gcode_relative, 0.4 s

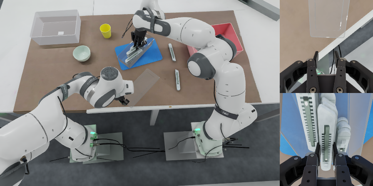R 566 36 66, -21 27 -94, -78 -63 0, 23. L 169 139 92, 0 0 -100, -66 -75 0, 41. Camera -156 20 1026, 37 0 -93, -4 -100 -2

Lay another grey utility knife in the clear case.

T1 G91 G1 X0.9 Y0.0 Z-0.8 A0.0 B0.0 C0.0 S0.9
T2 G91 G1 X0.6 Y-1.6 Z-1.0 A0.2 B0.4 C-0.2 S41.4
